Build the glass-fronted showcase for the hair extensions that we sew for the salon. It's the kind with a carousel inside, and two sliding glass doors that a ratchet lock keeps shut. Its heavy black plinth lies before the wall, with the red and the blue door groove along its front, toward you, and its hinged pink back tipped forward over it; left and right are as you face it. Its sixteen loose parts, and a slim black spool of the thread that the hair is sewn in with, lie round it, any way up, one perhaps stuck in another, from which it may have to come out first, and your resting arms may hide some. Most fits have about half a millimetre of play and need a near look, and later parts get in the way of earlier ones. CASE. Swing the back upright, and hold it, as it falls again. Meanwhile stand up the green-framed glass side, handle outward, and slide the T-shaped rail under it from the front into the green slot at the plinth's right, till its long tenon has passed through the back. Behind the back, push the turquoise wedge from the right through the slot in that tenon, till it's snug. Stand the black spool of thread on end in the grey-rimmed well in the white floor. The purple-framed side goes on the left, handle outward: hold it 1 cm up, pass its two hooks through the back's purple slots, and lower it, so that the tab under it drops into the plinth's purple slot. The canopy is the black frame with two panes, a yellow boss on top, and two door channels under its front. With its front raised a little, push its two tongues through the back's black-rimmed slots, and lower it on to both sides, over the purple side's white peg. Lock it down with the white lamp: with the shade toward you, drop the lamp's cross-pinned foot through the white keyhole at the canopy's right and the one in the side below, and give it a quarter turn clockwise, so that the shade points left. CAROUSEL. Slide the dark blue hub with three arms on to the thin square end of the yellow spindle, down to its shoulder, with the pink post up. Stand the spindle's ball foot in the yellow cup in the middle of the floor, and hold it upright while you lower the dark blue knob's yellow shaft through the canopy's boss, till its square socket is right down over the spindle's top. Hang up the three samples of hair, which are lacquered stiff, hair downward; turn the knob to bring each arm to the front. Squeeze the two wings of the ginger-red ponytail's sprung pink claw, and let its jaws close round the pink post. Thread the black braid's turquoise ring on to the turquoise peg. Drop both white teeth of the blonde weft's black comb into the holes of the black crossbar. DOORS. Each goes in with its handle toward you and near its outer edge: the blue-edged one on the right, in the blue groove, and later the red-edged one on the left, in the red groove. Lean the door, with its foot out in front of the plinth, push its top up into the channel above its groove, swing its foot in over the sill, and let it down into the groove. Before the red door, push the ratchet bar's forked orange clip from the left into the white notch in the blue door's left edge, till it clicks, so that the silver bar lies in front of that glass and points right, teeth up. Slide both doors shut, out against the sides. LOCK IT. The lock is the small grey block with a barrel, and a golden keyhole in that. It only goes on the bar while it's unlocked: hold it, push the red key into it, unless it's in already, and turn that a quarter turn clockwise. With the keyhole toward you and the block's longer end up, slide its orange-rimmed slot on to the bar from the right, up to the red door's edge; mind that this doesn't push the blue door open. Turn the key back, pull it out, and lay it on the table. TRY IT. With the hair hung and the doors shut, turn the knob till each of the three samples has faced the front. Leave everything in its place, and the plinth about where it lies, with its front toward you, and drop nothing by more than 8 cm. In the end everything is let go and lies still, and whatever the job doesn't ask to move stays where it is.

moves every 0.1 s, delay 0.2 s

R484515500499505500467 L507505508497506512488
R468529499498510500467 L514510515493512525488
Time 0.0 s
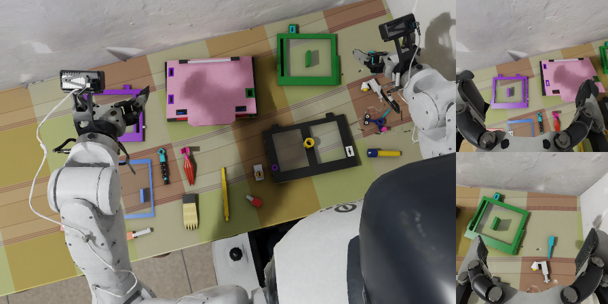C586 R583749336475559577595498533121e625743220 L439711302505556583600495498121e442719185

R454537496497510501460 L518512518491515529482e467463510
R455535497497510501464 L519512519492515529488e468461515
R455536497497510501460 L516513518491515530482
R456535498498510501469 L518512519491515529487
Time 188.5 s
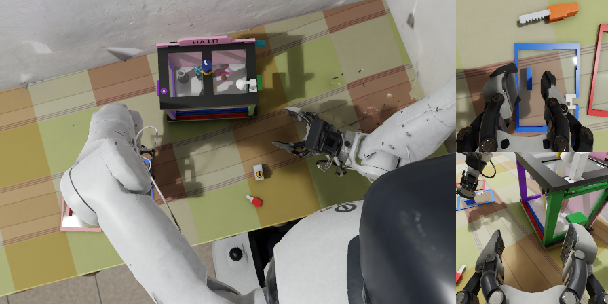C586 R524755284408514536536499593080e613679293 L436791237501577436400497494029e449668249

L501509500
L501508500
L501507501
L501506501
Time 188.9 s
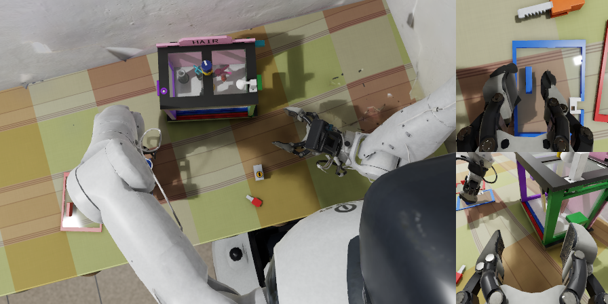C586 R524755284408514536536499593080e613679293 L436794237501577436400497494029e449672249

L501506500
L502506500
L502504500
L501502501500499500471
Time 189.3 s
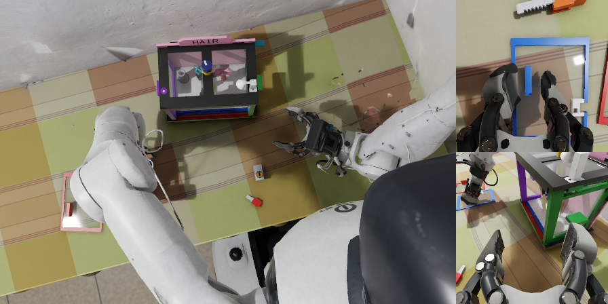C586 R524755284408514536536499593080e613679293 L436797237501577436400497494029e450674250

L501500501500499500471
L501500500500500500485
L501500500500500500491
L501500500500500500491
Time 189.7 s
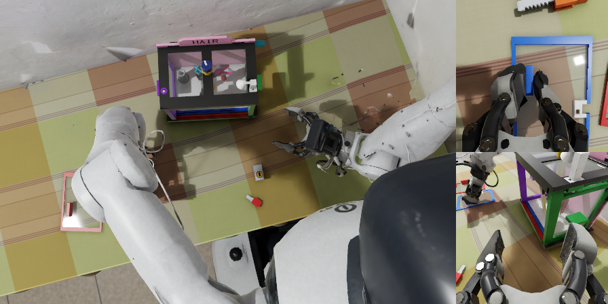C586 R524755284408514536536499593080e613679293 L437797238502577436400496493010e450674250

L500500500500500500491
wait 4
L501485500
L501470500
L508469507507499500491
L519475511513497499491
L536484517521495497491
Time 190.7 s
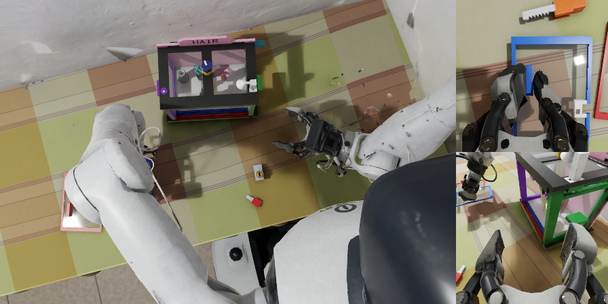C586 R524755284408514536536499593080e613679293 L439789239502579439400497493010e448665248

L547491523527494497491
L554492523527495498491
L554492524526496499491
L555492523524497501491
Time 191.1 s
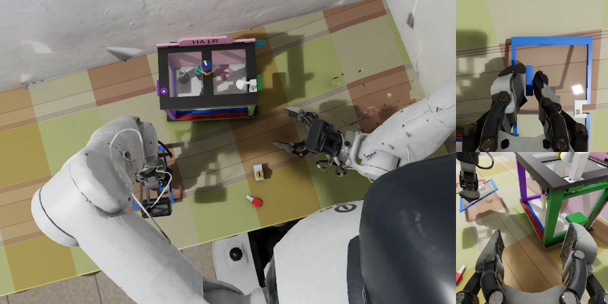C586 R524755284408514536536499593080e613679293 L456786249507596472401503485010e445649242

L555492522523498502491
L556493522522500503491
L555494521521501505491
L557495521520504506491
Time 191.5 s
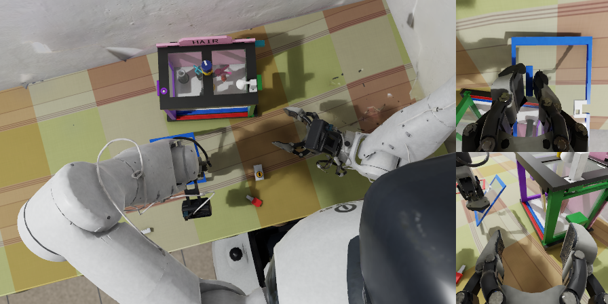C586 R524755284408514536536499593080e613679293 L477784261503600509402505483010e445647241

L558496520520506507491e516537526
L547499523518506506491e519537525
L537503524516505504491
L517506531515502503491
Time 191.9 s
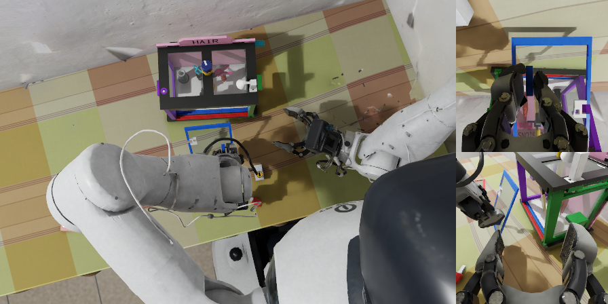C586 R524755284408514536536499593080e613679293 L497782272495592538401499490010e449657248

L506509531512501501491
L498507531511500501491e513509509
L497505529510500500491e514505509
L496503527509500501491
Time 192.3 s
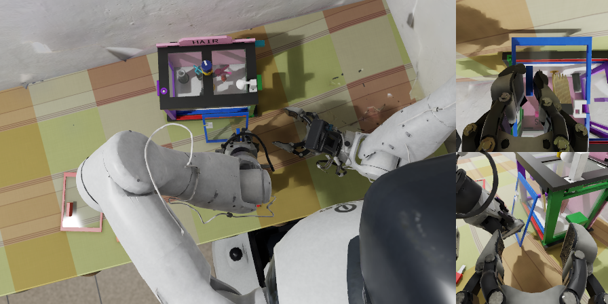C586 R524755284408514536536499593080e613679293 L502784286494583556400498491010e455666253

L496502526509500501491
L499501514505500501491
L499501504
hold
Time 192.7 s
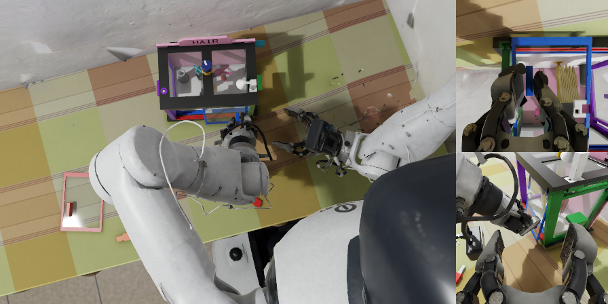C586 R524755284408514536536499593080e613679293 L501785295493576564400498491010e458669255

L500499502
L499499502
L499499502
L499499502
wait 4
L500499500
L500498500499500499491
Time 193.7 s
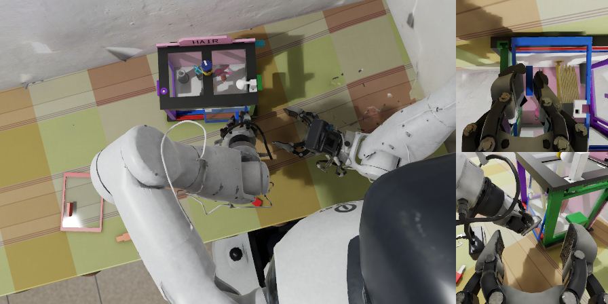C586 R524755284408514536536499593080e613679293 L501784295493576564400498491010e459668255

L500497500
L500497499499501500491
L500498498
L500498499
L500498499e504493502
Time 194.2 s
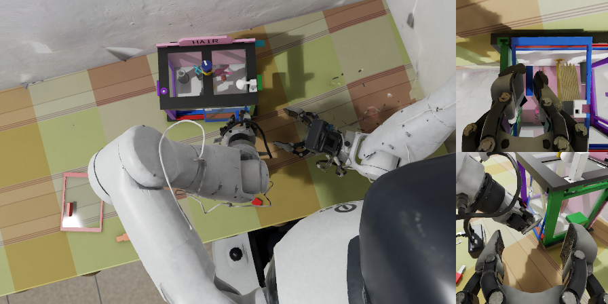C586 R524755284408514536536499593080e613679293 L501783296494577564400498492010e459667255

L500497499e505493502
L500496499
L500497500501500500491
L500497500
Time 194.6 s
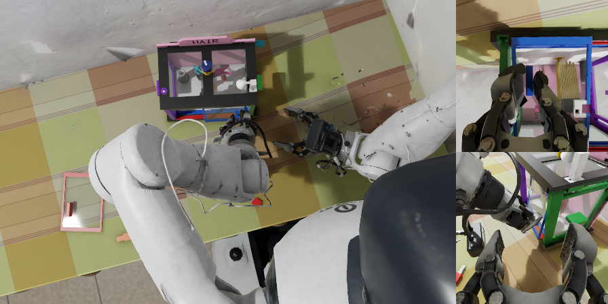C586 R524755284408514536536499593080e613679293 L501782296494577563400498492010e459665256

L500497500501500500491
hold
hold
hold
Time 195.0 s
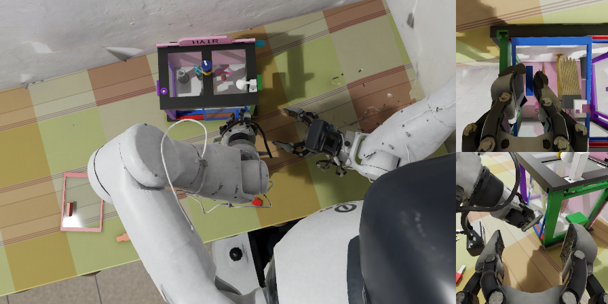C586 R524755284408514536536499593080e613679293 L501781296494576565400498492010e459665255

hold
L500501501502500500491
L500501504505500500491
L499502504506500501491
L499502504506500501491
L500503504506500501491
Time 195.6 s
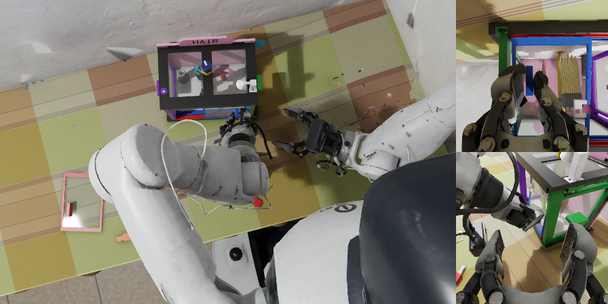C586 R524755284408514536536499593080e613679293 L501780298493572569400499492010e459667256

L500503505506500500491
L501505503503500500491
L501506501e506504503
L501504501501501500491
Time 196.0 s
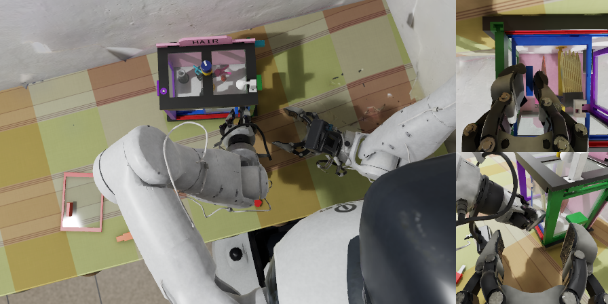C586 R524755284408514536536499593080e613679293 L501781300493566574400499491010e459671256

L500502501
L499502500501500501491
L500502501502500501491
L500502501
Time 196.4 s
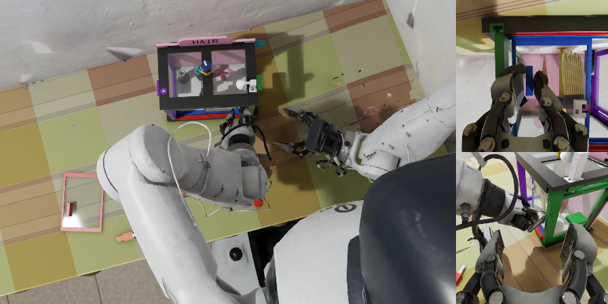C586 R524755284408514536536499593080e613679293 L501782301493565576400499491010e460672256

L501502501501500500491
L501503500
L501504499499500500491
L501504499
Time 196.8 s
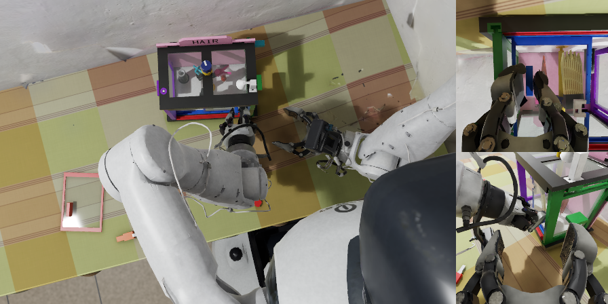C586 R524755284408514536536499593080e613679293 L501782301492563577400499491010e461673256

hold
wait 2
L503501500
L504500500
L505500499501501499491
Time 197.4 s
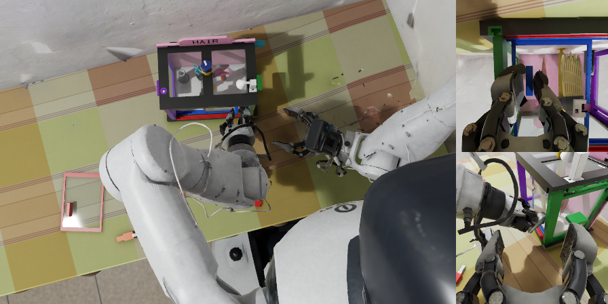C586 R524755284408514536536499593080e613679293 L501782301492564576400498491010e461674256

L505499499
L503500499
L503500500
L502500500500500500514
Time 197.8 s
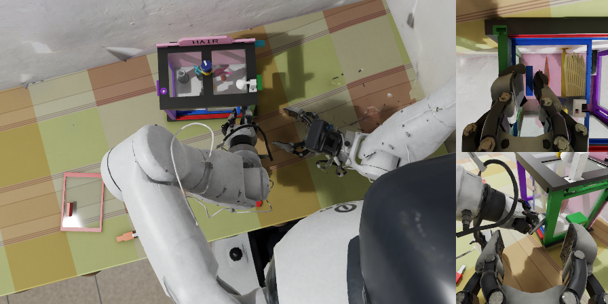C586 R524755284408514536536499593080e613679293 L502782301493564577400499492010e461674256

L501500499500500500512
L501500499500500500509
L502500500
L502500500
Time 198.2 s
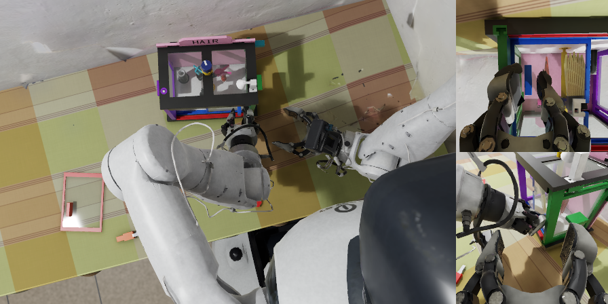C586 R524755284408514536536499593080e613679293 L502782301493563577400499491019e461673256

L502500500
L502500500
L502500500
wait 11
L502493490492501499500
L503485480484501498500
L493479475485499492500
L485479470489498487500
L473482460492496480506
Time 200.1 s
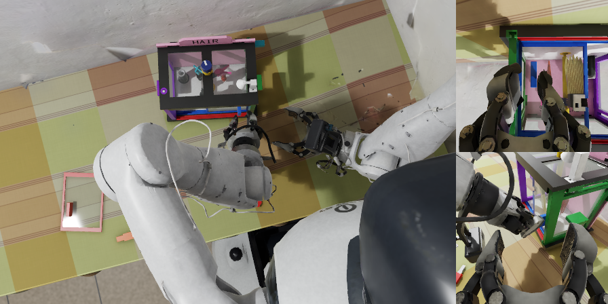C586 R524755284408514536536499593080e613679293 L504777291501577563401507493020e454662251

L467483455494494474506
L461486451494492473508
L463486451495491473505
L461489452493489474505
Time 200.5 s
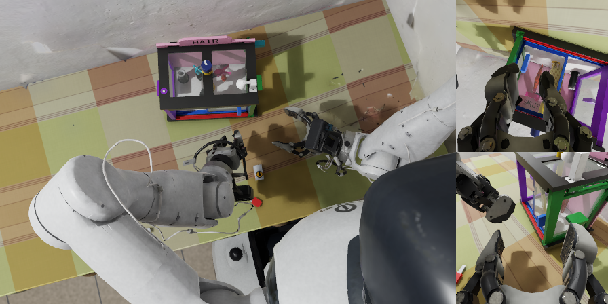C586 R524755284408514536536499593080e613679293 L496770275526577558409540488028e439651235

L460491454492489475500
L456496457490487478500
L454501458487485480500
L455505462486484484500
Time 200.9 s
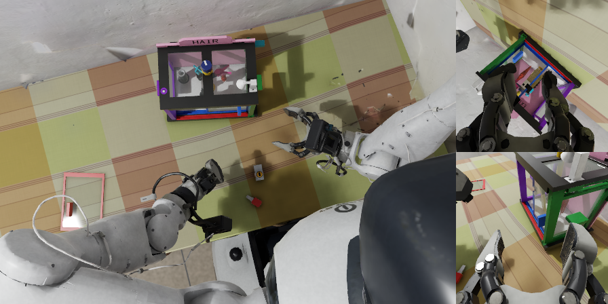C586 R524755284408514536536499593080e613679293 L484765256548569553434569470032e428645215

L456508465485484487500
L458511466482484488500
L457515466480484490500e497503494
L457518467478483491500e495504486
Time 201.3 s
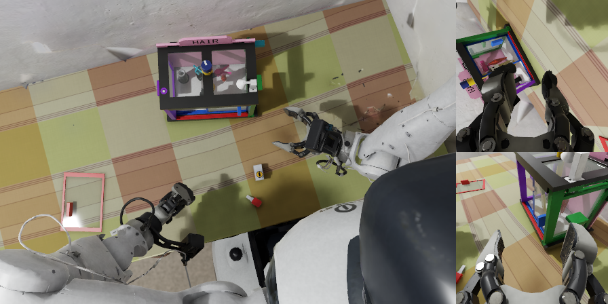C586 R524755284408514536536499593080e613679293 L467767242553569549462571441032e427643210

L455519471477481492500
L454521471476482493500
L454522470474481493500
L454522471474481493500
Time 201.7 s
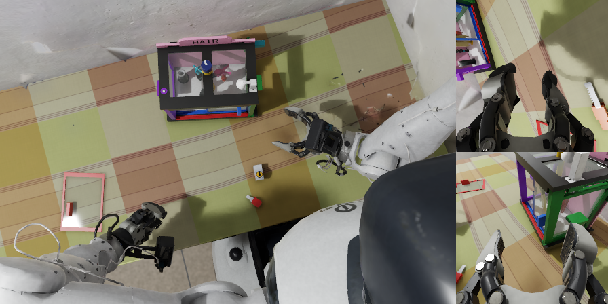C586 R524755284408514536536499593080e613679293 L450775229552578537489548413032e426646208

L454522473474481494500
L454523473474481494500e493527500
L455523473474481493500e493534501
L472515482485489497500
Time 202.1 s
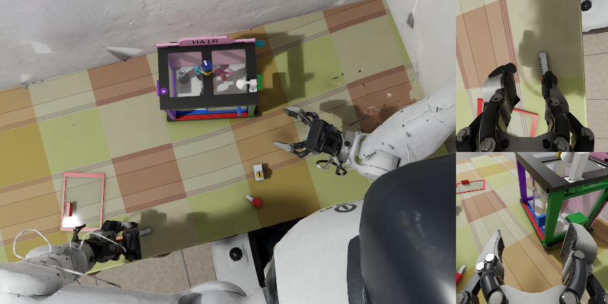C586 R524755284408514536536499593080e613679293 L432784218552583518518510402032e423653206

L490506493497497500500
L499500498
L499500498
L499500498
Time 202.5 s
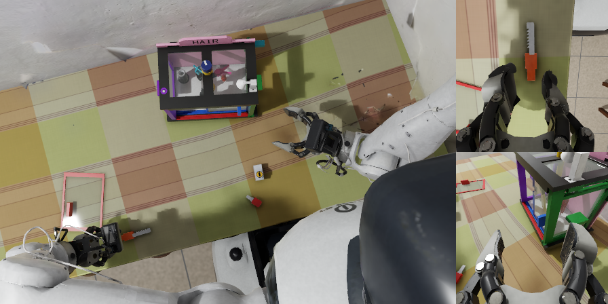C586 R524755284408514536536499593080e613679293 L425787214553584512526497404032e422659206

L499500498
hold
hold
hold
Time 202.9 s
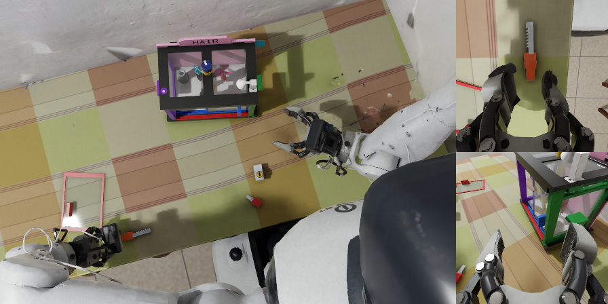C586 R524755284408514536536499593080e613679293 L425787213553584512527497404032e422660206

hold
L500509500
L500516500
L500517499
L500513499
L500511499
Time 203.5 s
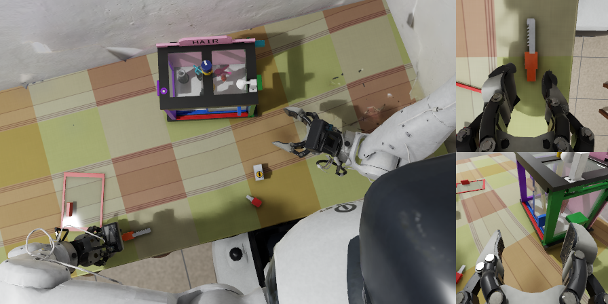C586 R524755284408514536536499593080e613679293 L425792214553584513527497404032e422663205

L500510499
L500508499
L500507499
L500507500
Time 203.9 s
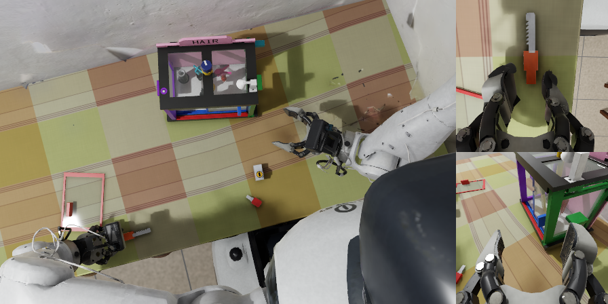C586 R524755284408514536536499593080e613679293 L425796214553584512527497404032e421668205

L500507500
L501506500
L501504501
L501502501500500500468
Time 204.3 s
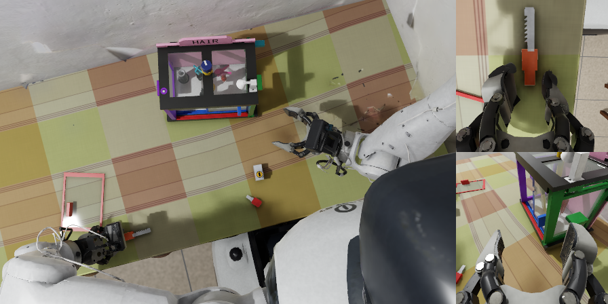C586 R524755284408514536536499593080e613679293 L424798213553584512527497404032e421670205

L501500501500500500468
L501500501500500500481
L500501500500500500487
L500501500500500500487
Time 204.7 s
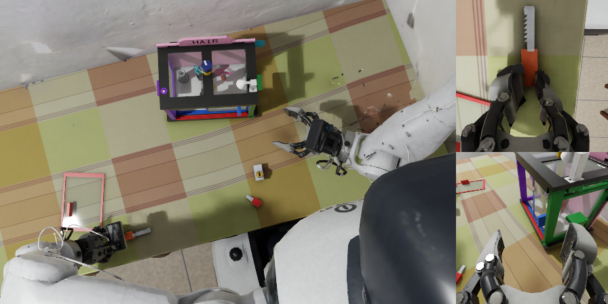C586 R524755284408514536536499593080e613679293 L425798214553584513528497404014e421670205

L500500500500500500487
hold
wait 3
R480505501500501500485 L501486500
R459510502500502500485 L501472501
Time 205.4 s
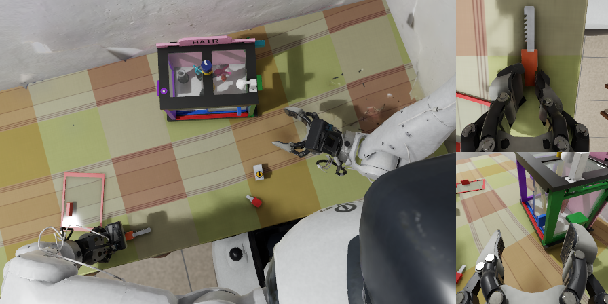C586 R524755284408514536536499593080e611681293 L425799214553584513528497404014e421668205

R449510500500502501486 L504470510503500501490
R450511501500502501493 L509473517506500501490
R470506500 L519479531511501502490
R490501498 L526485541515501503490
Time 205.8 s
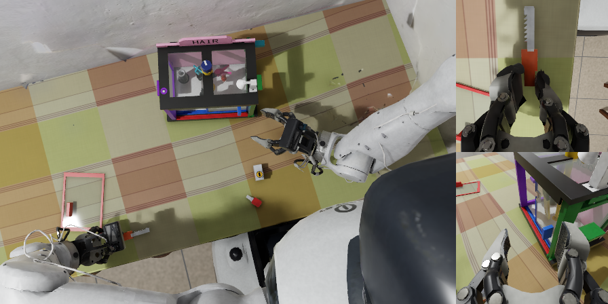C586 R506760286409515539539498592061e603686292 L427788216553584515527500404014e422659204

L531487545517501502490
L531488545516501501490
L531487545516501501490
L531487547517501502490
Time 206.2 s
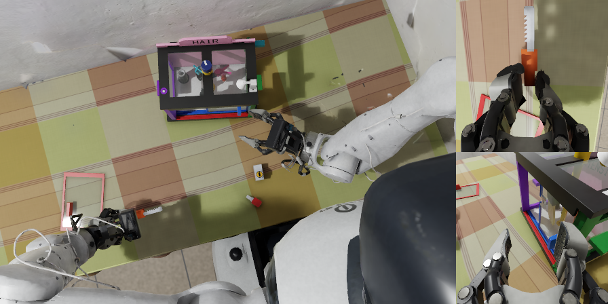C586 R504760286409514539539499592060e600688291 L439782237549580536525526407014e423653204

L531487545517501502490
L532487545516501502490
L532488544516501502490
L532488544517502501490
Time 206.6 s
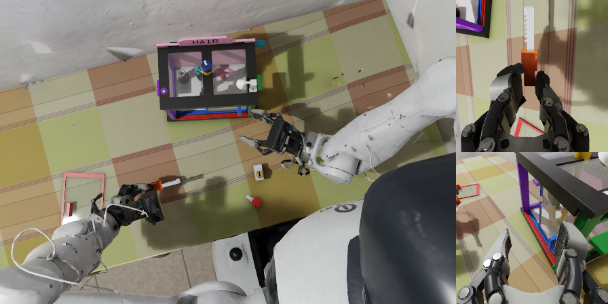C586 R504760286409514539539499592060e600688291 L449778254546572551523546414014e423653203

L532488543516501501490
L531488543516501502490e500515515
L533489542516502502490e502516522
L533490542515502502490
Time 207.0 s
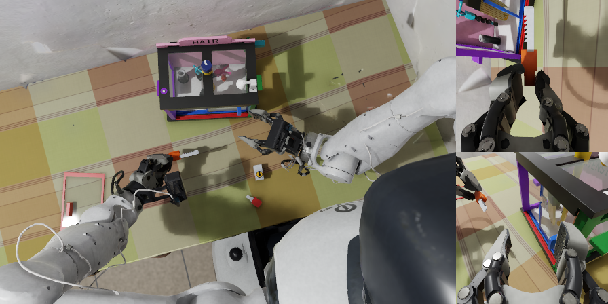C586 R504760286409514539539499592060e600688291 L462772273545559567520567428014e423658206

L533490542515502502490
L533490542516502502490
L520496523509502501490e502517509
L508501504e498509494
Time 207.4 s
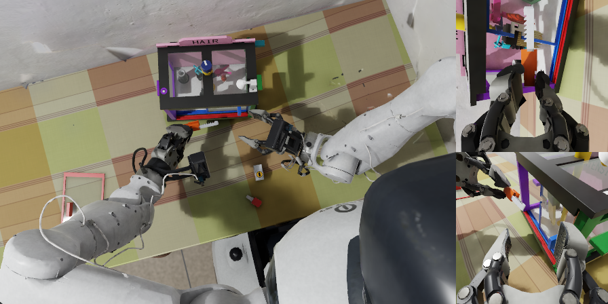C586 R504760286409514539539499592060e600688291 L474766292544543579516583446014e424664215

L497501500
hold
hold
hold
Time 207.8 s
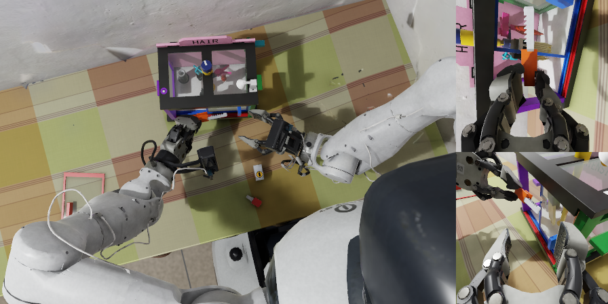C586 R504760286409514539539499592060e600688291 L477766293546542579515584447014e424668214

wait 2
Le495506486
Le492512473
L498499500e492515468
Le494517466
L497500500e495519463
L495500499e497521460
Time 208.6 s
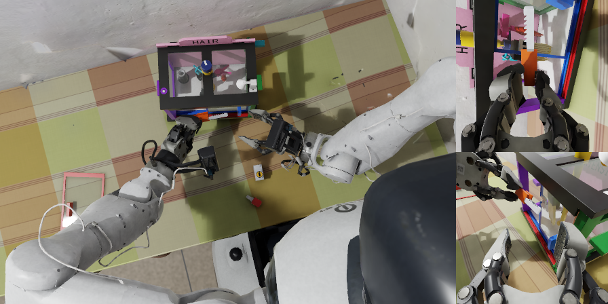C586 R504760286409514539539499592060e600688291 L478766293546541579516583447014e422672208

L492500499e499522457
L491500499e501525453
L491500499e504531447
L488500499500499503490e507536440
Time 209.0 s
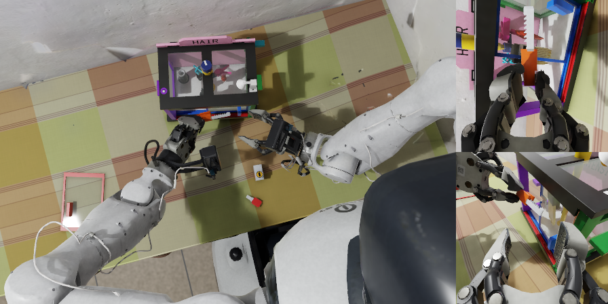C586 R504760286409514539539499592060e600688291 L479766293547540579518583447013e421677201

L485500498499499504490e511542432
L482500498499499505490e515548424
L479500497499499506490e520554417
L477500497499498506490e526560411
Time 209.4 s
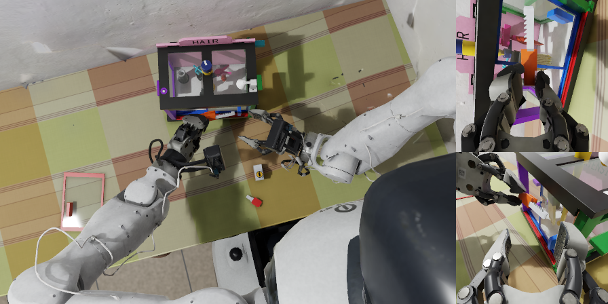C586 R504760286409514539539499592060e600688291 L482766293548538579519583448013e421681198

L474501496499498507490e533567405
L472501496499498507490e537570403
L470501496499498508490e536567406
L468501495499498508490e536563409
